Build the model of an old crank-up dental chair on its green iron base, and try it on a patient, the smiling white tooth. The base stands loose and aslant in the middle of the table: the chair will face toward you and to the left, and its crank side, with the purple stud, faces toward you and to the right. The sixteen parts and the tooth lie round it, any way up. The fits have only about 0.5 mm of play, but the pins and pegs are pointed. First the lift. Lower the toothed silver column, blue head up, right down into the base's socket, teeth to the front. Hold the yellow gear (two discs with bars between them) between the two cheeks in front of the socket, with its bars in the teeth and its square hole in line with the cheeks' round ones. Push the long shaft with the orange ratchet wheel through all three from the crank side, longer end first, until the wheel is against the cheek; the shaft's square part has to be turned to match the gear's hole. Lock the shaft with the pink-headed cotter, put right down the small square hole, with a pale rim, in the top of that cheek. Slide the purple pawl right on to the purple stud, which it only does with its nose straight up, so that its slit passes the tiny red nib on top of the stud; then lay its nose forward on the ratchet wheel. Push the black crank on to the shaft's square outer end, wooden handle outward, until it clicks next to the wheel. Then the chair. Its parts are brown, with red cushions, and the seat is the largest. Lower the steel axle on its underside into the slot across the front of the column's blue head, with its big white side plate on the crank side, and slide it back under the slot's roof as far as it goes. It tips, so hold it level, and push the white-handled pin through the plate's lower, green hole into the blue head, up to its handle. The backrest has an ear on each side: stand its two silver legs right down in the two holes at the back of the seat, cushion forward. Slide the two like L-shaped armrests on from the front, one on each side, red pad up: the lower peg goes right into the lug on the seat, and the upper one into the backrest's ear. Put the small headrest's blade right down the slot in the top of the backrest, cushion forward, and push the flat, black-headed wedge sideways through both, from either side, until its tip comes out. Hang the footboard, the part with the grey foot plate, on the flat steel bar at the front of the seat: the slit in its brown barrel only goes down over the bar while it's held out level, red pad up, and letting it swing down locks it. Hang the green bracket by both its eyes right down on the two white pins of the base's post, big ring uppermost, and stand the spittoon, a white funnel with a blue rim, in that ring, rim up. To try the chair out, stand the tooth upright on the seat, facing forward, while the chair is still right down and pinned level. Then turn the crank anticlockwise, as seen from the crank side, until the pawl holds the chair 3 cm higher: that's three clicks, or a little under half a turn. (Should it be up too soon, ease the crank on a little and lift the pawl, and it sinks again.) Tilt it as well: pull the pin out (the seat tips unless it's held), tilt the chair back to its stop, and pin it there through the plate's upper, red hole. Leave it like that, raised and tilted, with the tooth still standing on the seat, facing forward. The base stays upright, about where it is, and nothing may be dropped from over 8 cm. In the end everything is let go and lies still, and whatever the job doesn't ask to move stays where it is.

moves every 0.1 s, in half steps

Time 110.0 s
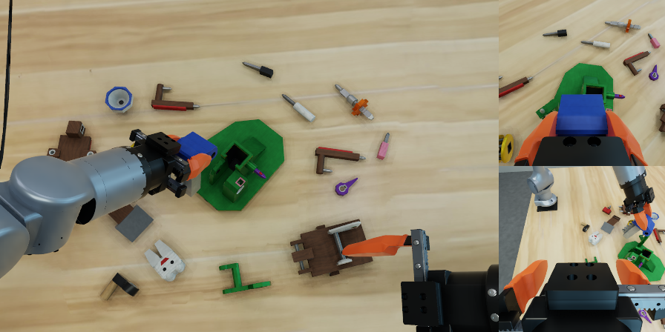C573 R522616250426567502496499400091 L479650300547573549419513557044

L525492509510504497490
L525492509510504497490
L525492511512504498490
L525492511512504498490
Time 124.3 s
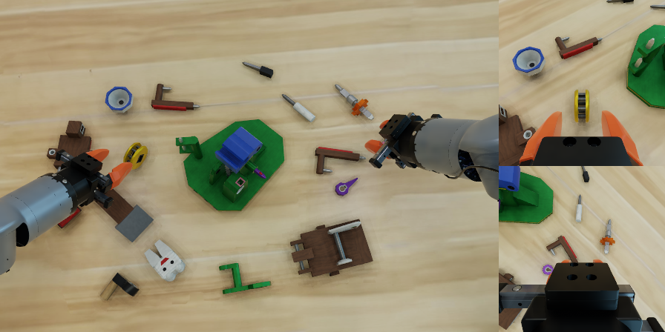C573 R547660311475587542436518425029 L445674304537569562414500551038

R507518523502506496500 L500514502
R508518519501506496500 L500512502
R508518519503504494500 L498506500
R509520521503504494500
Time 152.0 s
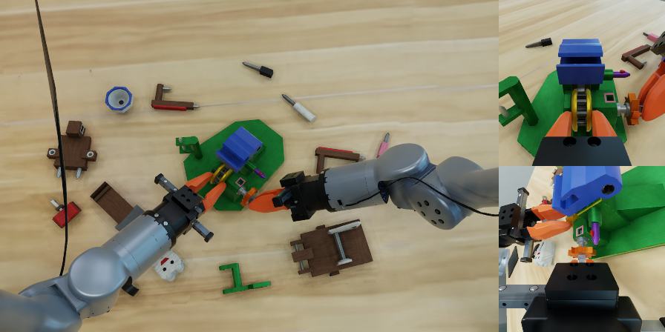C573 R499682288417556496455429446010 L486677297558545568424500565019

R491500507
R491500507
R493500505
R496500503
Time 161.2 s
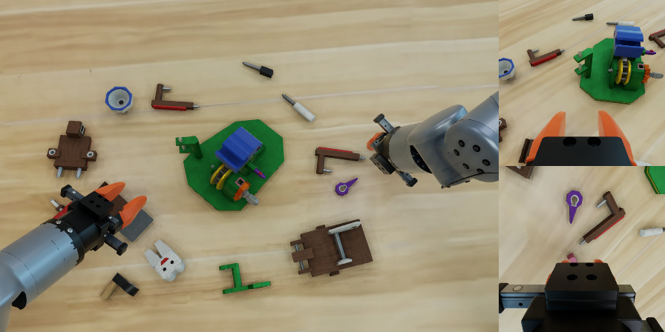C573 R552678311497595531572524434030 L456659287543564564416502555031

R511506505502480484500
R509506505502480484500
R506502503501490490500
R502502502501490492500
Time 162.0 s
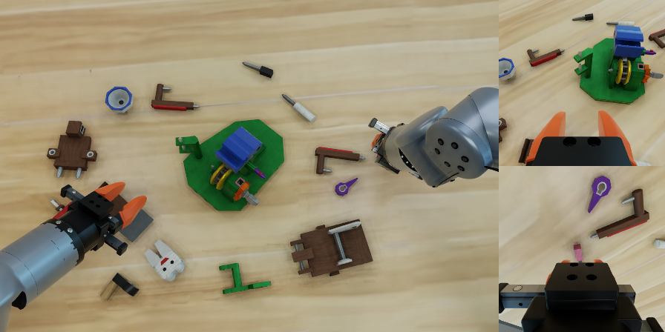C573 R556680313507594533587510452030 L456659287543564564416502555031

R506506503502488488500
R504506502499486490500
R504506502499488492500
R504506502501492492500
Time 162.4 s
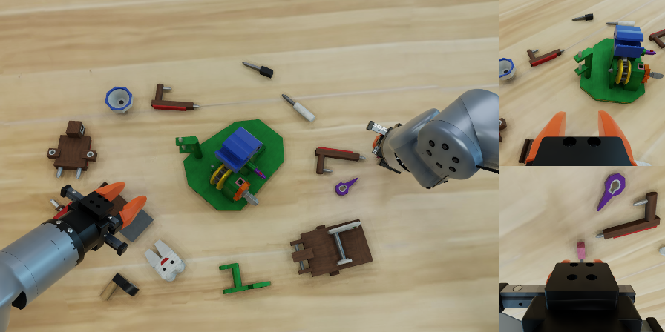C573 R557681313511593534591504459030 L456659287543564564416502555031

R502508502501494494500
R502508502499494496500
R504508502499494496500
R504506502
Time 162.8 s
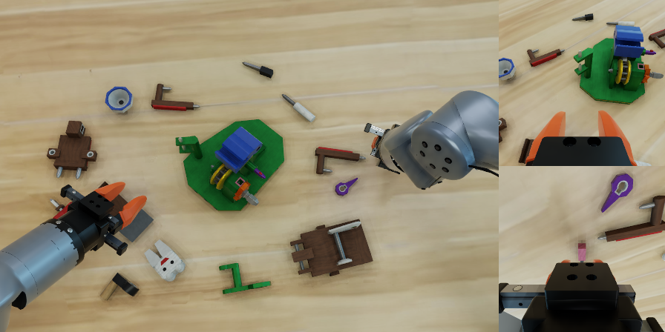C573 R557682314513593534593501463030 L456659287543564564416502555031

R502504502
hold
hold
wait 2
R502506502
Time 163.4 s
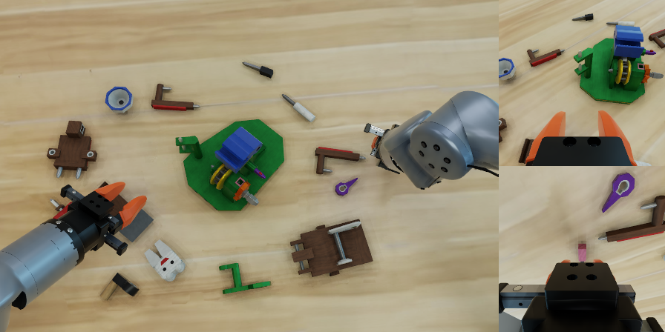C573 R557683314513593534593501463030 L456659287543564564416502555031

R502512502
R502514500500500498500
R502512502
R500508500
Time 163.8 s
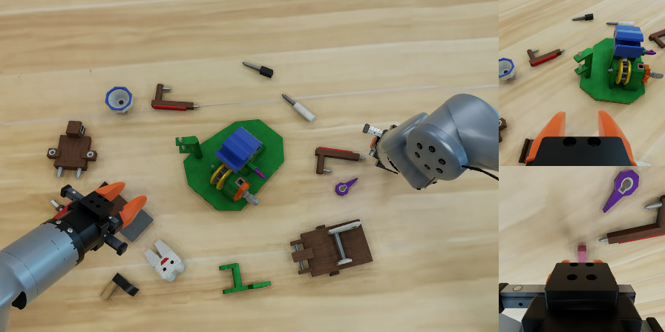C573 R557685315513593534593500463030 L456659287543564564416502555031

R500508500
R500510500
R502510500
R502510500
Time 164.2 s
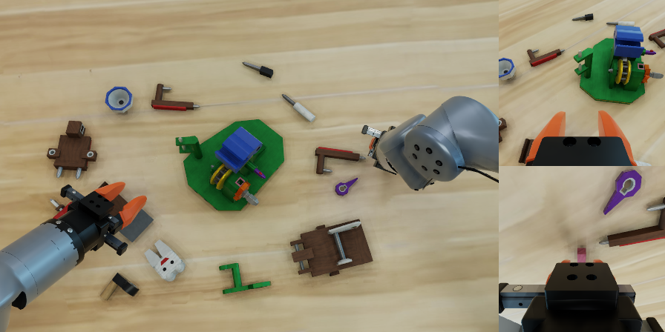C573 R557687315513593534593500463030 L456659287543564564416502555031

R502510500
R502508500
R502508500
R502510500
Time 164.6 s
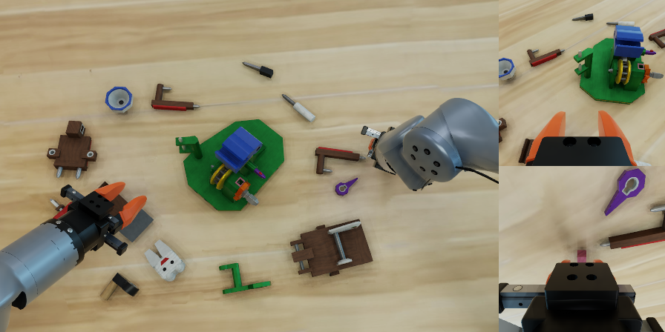C573 R558689315513593534593500463030 L456659287543564564416502555031

R502510500
R502510500
R500510502
R500506500
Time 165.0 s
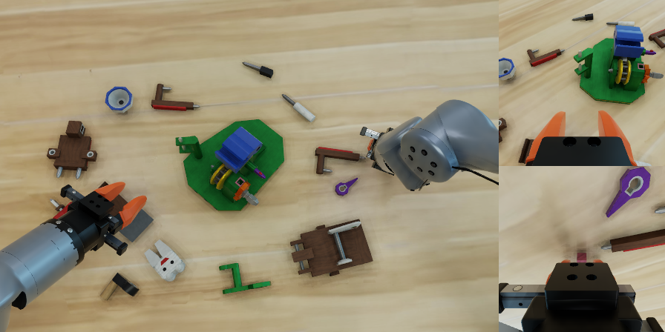C573 R558690316514593534593500463030 L456659287543564564416502555031

R500502500500500500471
R500502500502500500471
R500502498500500500485
R501500496500500500490
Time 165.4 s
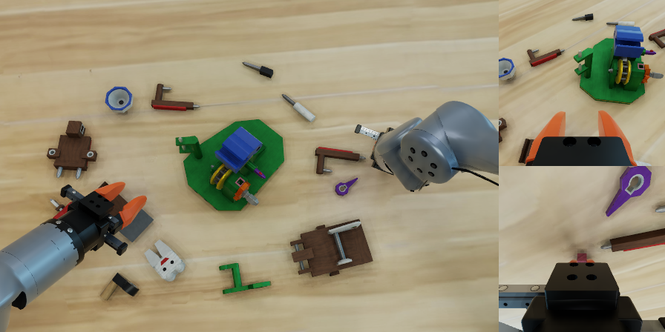C573 R558690316513593535593501463011 L456659287543564564416502555031

R501500496500500500490
R500500498500500500490
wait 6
R500488500
R500476500
R495468505
R495478505
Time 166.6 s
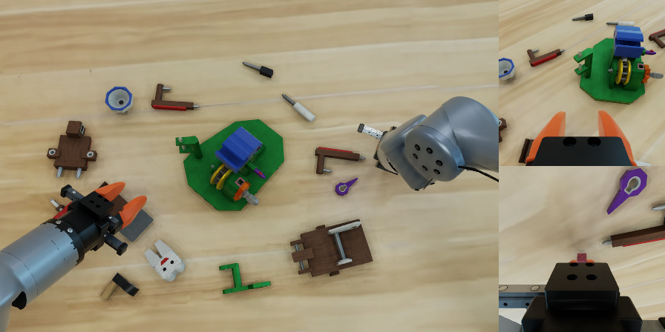C573 R558687315514593534593500463011 L456659287543564564416502555031

R492478503505510511490
R486474500508520517490
R490478503506514513490
R488480500506514515490
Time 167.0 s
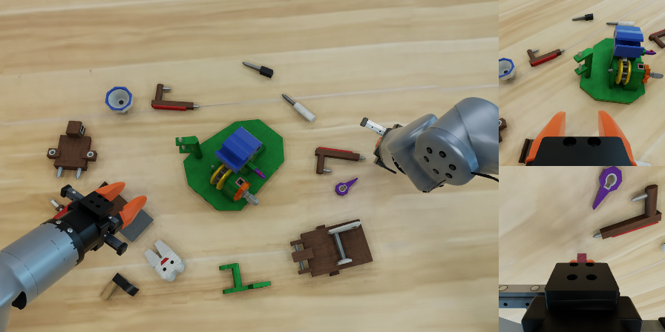C573 R556683315509593537588510453011 L456659287543564564416502555031

R484478498507522521490
R488482500506514515490
R486482500506512513490
R480480497506518519490
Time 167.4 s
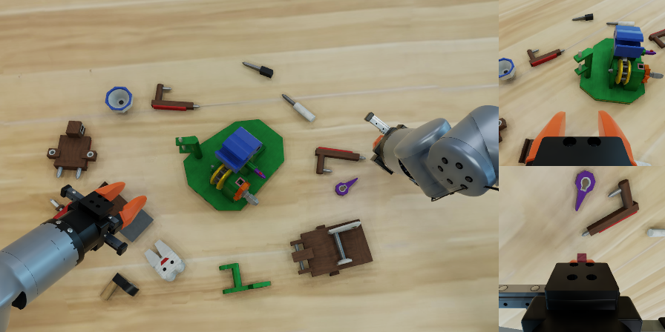C573 R554679314503592540579522443011 L456659287543564564416502555031

R480478497506516519490
R482478498504514517490
R478478495504514517490
R476476497506514517490
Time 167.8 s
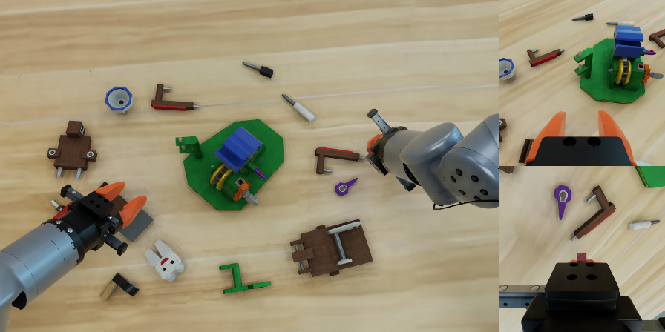C573 R550675313496591542568533435011 L456659287543564564416502555031

R482482498504510513490
R482484498502508512490
R478480495502510514490
R476478495504512515490
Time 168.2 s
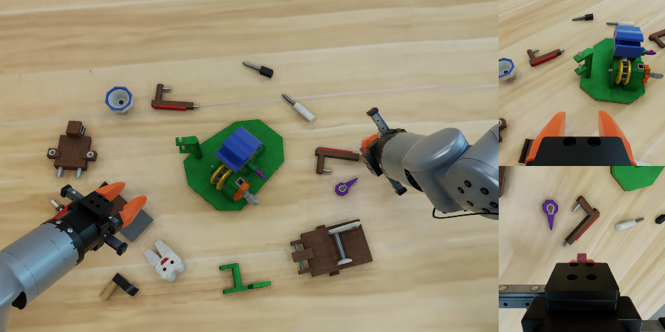C573 R546672312491589544559540430011 L456659287543564564416502555031

R478480497504512515490
R478480497502510514490
R476480495502510514490
R474478495502510514490
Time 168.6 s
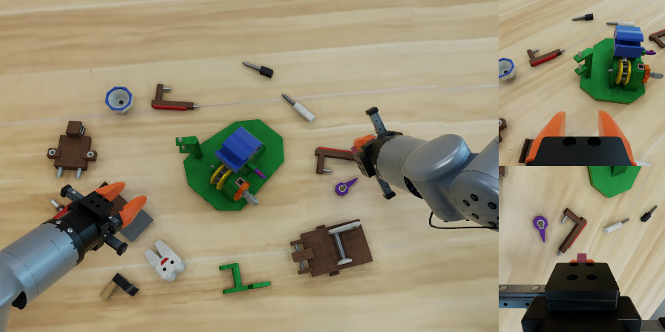C573 R542669310486588546548547426011 L456659287543564564416502555031

R474480495502510516490
R482484500503506510490
R484486498503506508490
R478484495502510514490
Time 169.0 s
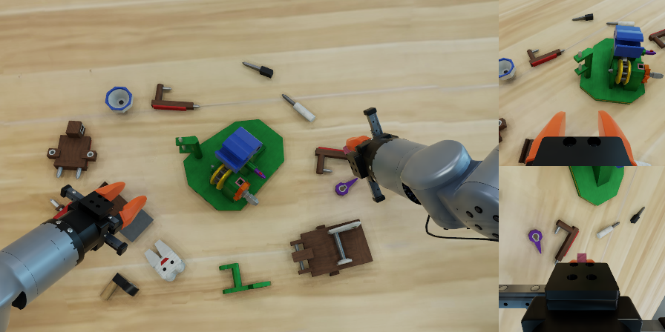C573 R538666309482586548538551423011 L456659287543564564416502555031

R474482495502510516490
R472482494500508514490
R480486495501506510490
R480486497501506510490
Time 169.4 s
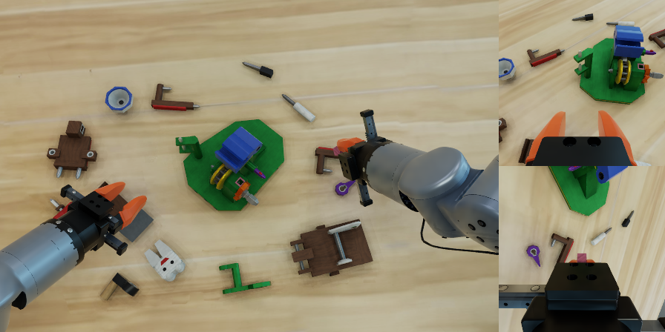C573 R534664308477584549529554421012 L456659287543564564416502555031

R476486495500508514490
R470484494502510516490
R472484494500510516490
R480488495501504510490
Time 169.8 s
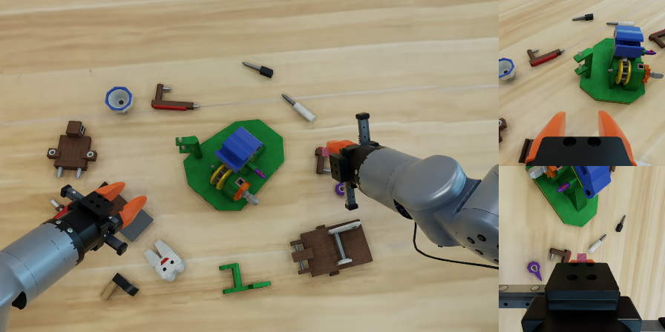C573 R529662306472582551518556419012 L456659287543564564416502555031

R480488497501506510490
R474488495500510514490
R470488494500508516490
R473490493500508516490
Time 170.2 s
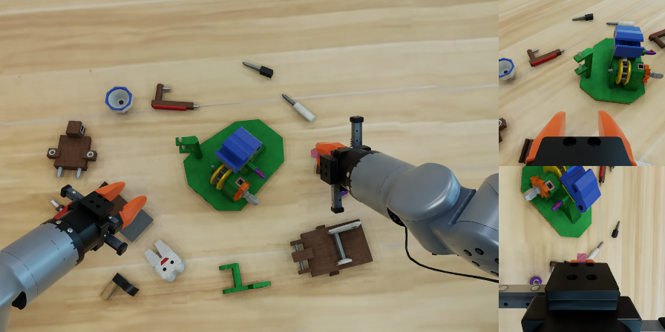C573 R524660305467579552506557418012 L456659287543564564416502555031

R484492496501506510490
R482492496499506510490
R474490497498508516490
R470492494498508518490
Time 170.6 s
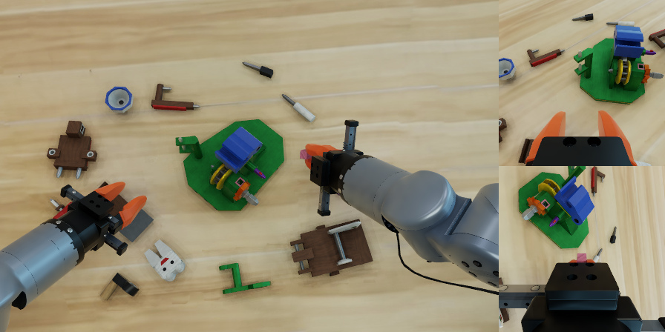C573 R520659304463576553496556417012 L456659287543564564416502555031

R475496493498508516490
R473496493498510516490
R473498493496510518490
R471500492496510518490
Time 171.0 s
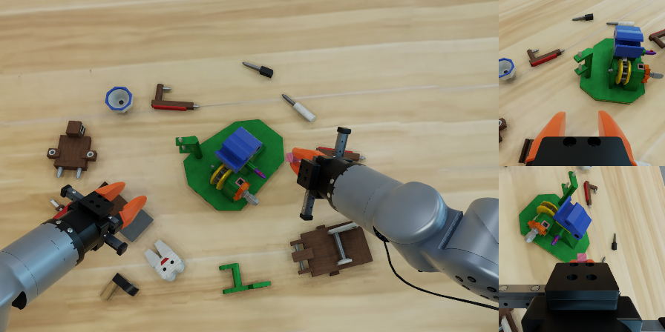C573 R514658302457572554482552417012 L456659287543564564416502555031

R478500495498508514490
R476500495498506514490
R474502495495510520490
R473504493493512521490
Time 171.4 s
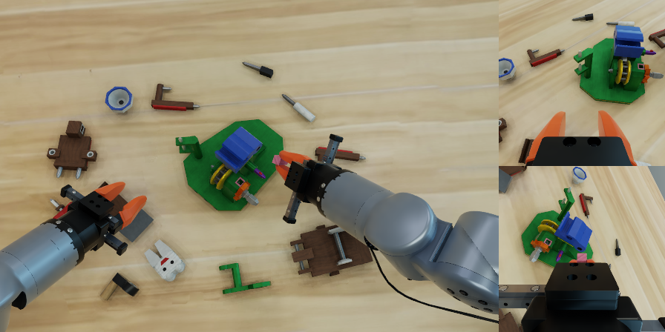C573 R509658301452568556469546417012 L456659287543564564416502555031

R483504494497506512490
R480502495497506512490
R474504497494510519490
R474506495494510519490
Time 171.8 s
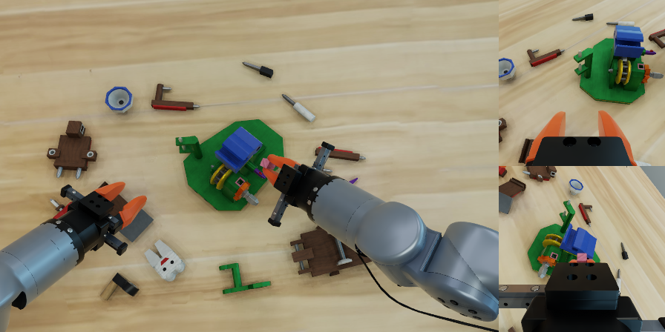C573 R505659300448564556458538417012 L456659287543564564416502555031

R479508493492510519490
R480506495492508519490
R482506496494508517490
R486504498497506512490
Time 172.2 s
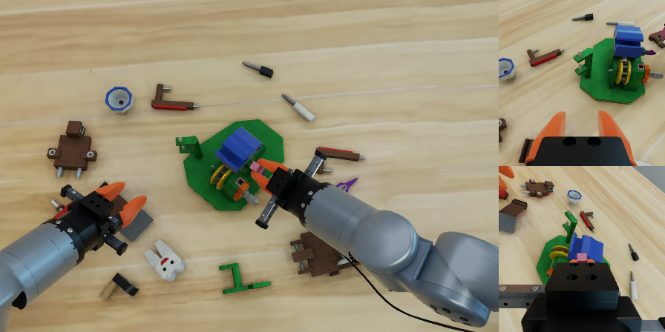C573 R501660298443560556449528419012 L456659287543564564416502555031

R488506498495506511490
R486506500492508515490
R486508498494506515490
R488506498494504513490
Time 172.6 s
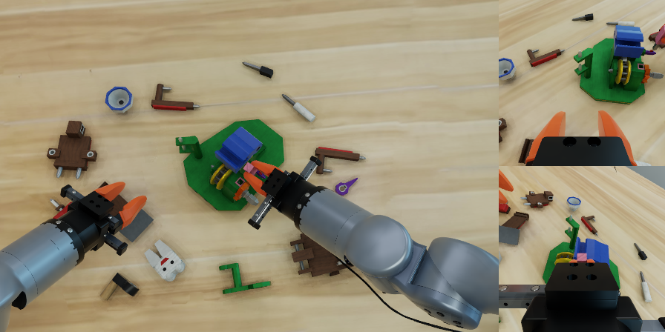C573 R498662298440556556442518420012 L456659287543564564416502555031

R492506497495504507490
R494502501497504508490
R492502501497504510490
R492506501495504509490
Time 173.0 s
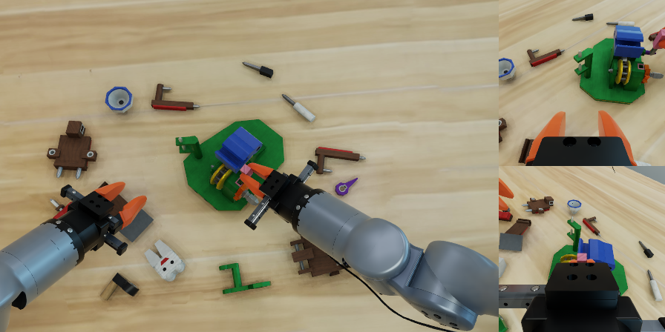C573 R497662298438554556439511422012 L456659287543564564416502555031

R490506499495504509490
R490506499495504511490
R494504501497502508490
R496506501
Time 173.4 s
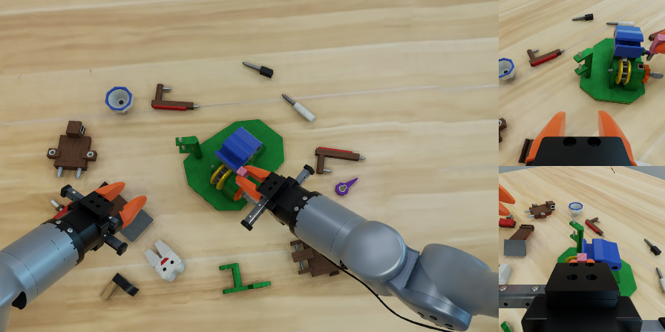C573 R495664297436552556437505423012 L456659287543564564416502555031

R496504503498502504490
R494506503497502506490
R494506503499502506490
R496508503498502504490
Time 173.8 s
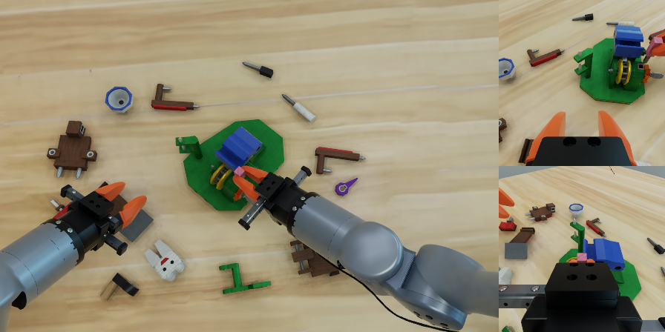C573 R494665297435551556436502423012 L456659287543564564416502555031

R496506503
R498500504
R498498504
R498498504
R498498504
R498496504
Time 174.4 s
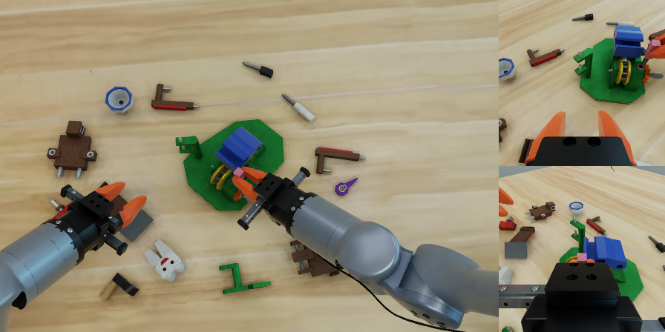C573 R494666297435551556436501424012 L456659287543564564416502555031

hold
hold
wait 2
R502502500502502502490
R504502499506502503490
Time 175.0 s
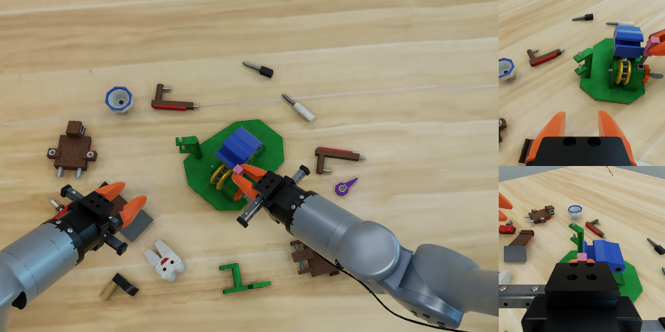C573 R494665298434549557435501424012 L456659287543564564416502555031

R504510497
R501514496
R501516496
R501516496
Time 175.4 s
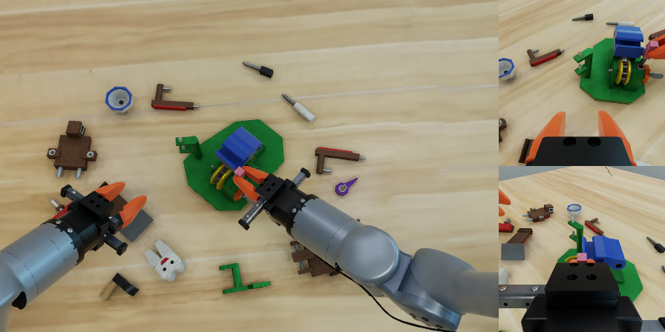C573 R494667298434548558435501424012 L456659287543564564416502555031

R500510498
R500510498
R500512498
R500514498
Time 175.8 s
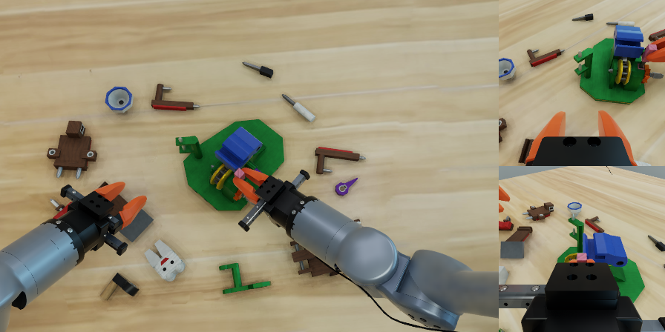C573 R494668298434548558435501424012 L456659287543564564416502555031

R500510498
R502512498
R502510500
R502512498
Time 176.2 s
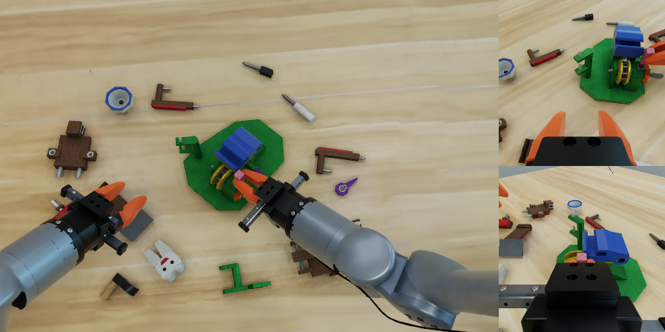C573 R494670298434548558435502424012 L456659287543564564416502555031

R502512498
R502510500
R502510500
R502510498
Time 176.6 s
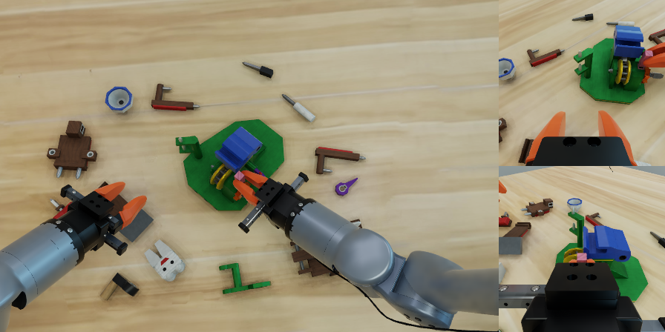C573 R494672298434548558435502424012 L456659287543564564416502555031

R502512498
R502512498
R502510498
R502506498
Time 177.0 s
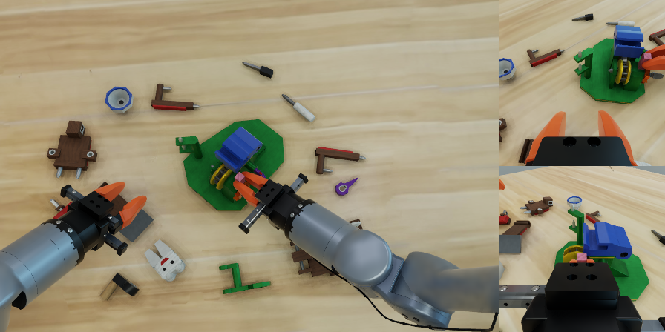C573 R494673298434548558435502424012 L456659287543564564416502555031

R502504498
R502504498
R502504498
R502504498
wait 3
R500502500500500500514
R500500500500500500514
R507492493500500500510
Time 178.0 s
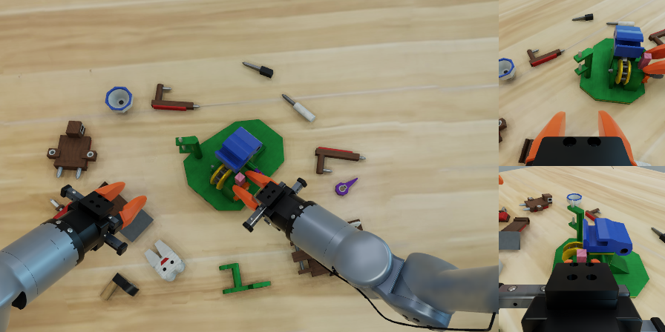C573 R495674297435549558435502424023 L456659287543564564416502555031

R512480487
R514476486
R505480493
R507480493498500504500
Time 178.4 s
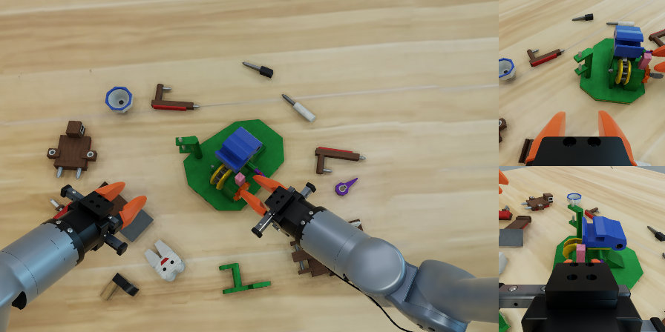C573 R498672294435550557435502424024 L456659287543564564416502555031

R511478489493502505500
R511478491493502505500
R510482497483502506508
R514486502473506509508
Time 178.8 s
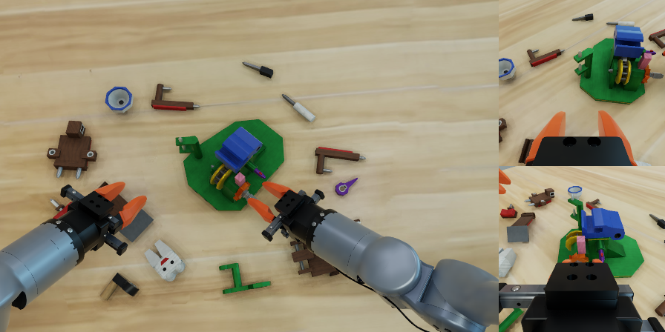C573 R502672292435556552434492425029 L456659287543564564416502555031

R517480510470510512505
R519484508466510510500
R523484513466512510500
R522484515468514510500
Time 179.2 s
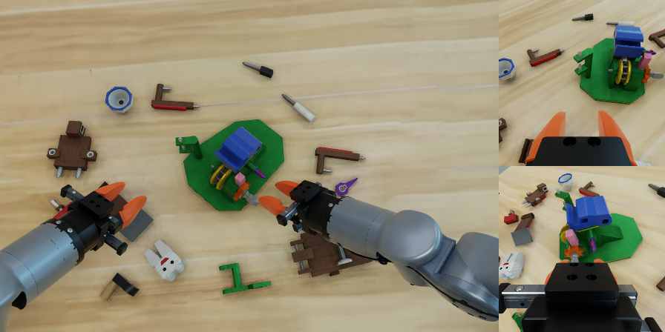C573 R507672291436565541429470436032 L456659287543564564416502555031

R524488515469516508500
R522488515469516508500
R512486514483510506500
R512488514483510506500
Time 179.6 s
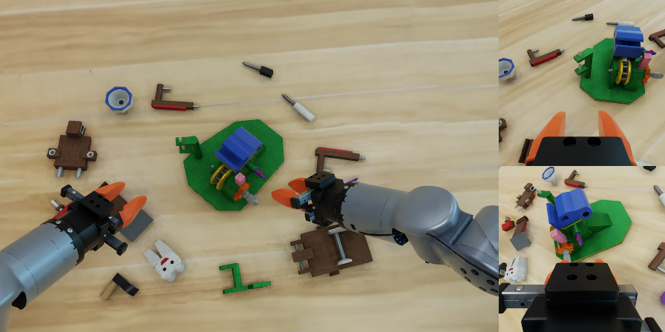C573 R512672292437571533425457450032 L456659287543564564416502555031

R519492508473514507500
R514488516485512504500
R512490516483512504500
R519494510473516505500
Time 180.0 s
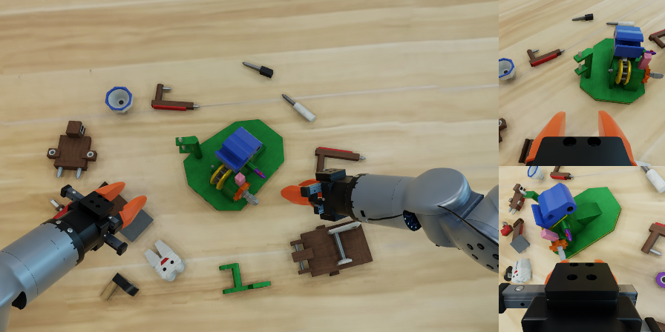C573 R516673292439575525422448466032 L456659287543564564416502555031

R514492514483512504500
R514492514483512504500
R519496510475518503500
R514494514484512502500
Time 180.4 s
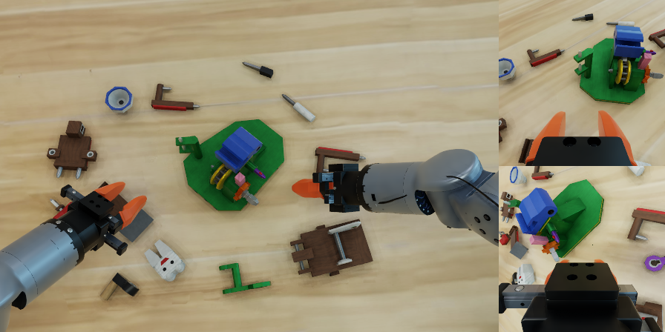C573 R520674293440578519420443482032 L456659287543564564416502555031

R513494512484512502500
R521498513476520501500
R512496514484514502500
R512496514484512502500
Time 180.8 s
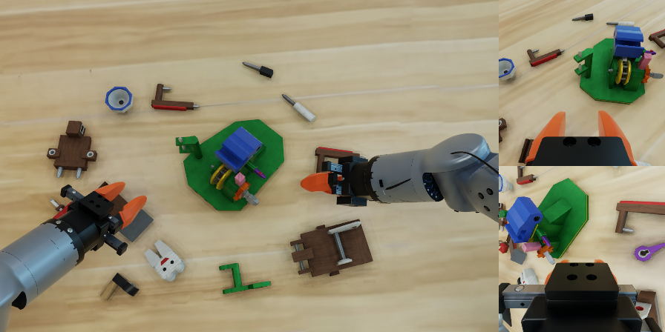C573 R524675294442581513419442499032 L456659287543564564416502555031

R519500510474518499500
R512496514486514500500
R512496514486514500500
R519500510474520499500
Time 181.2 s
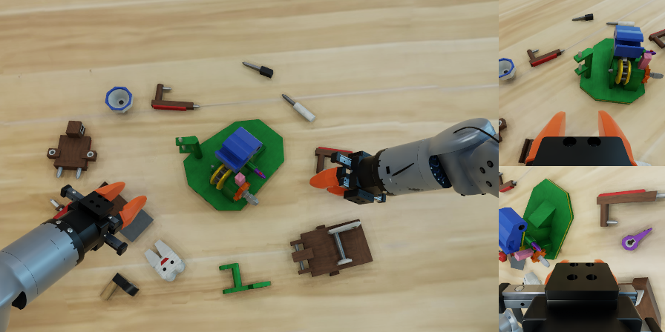C573 R528676294445583505418445518032 L456659287543564564416502555031

R522500517472524496500
R522502517472524496500
R520502515474524497500
R520502515476522495500
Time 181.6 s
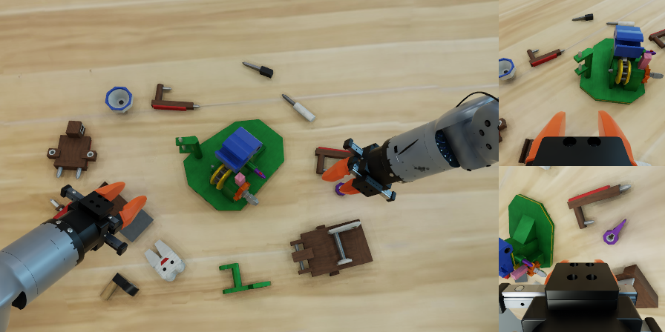C573 R533677295449586496421455543032 L456659287543564564416502555031

R511498511486514496500
R508500513486514496500
R513502510480516495500
R511500511484514496500
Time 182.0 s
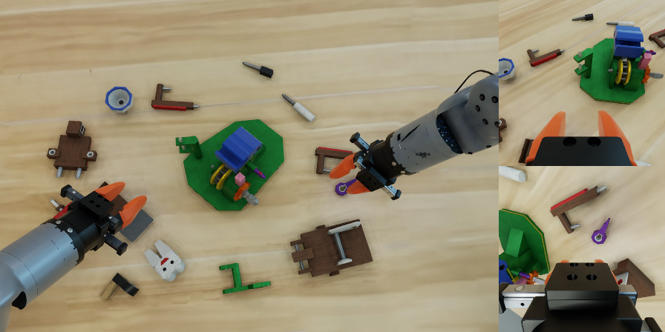C573 R536678295452587489425466556032 L456659287543564564416502555031

R508500513487514494500
R509502511485516494500
R511502511487514494500
R507500511492510497500
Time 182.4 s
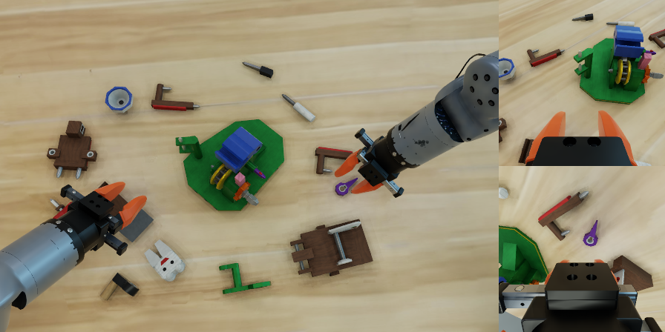C573 R538679296455588484429476566032 L456659287543564564416502555031

R505500511490510497500
R505500507489512495500
R505500511489512495500
R505500509489510495500
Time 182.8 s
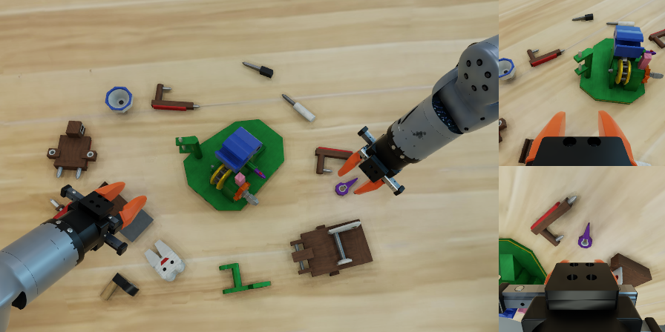C573 R539680296458588478434486573032 L456659287543564564416502555031

R503500510494506497500
R503500508495508495500
R505502509491510493500
R503504508491510495500
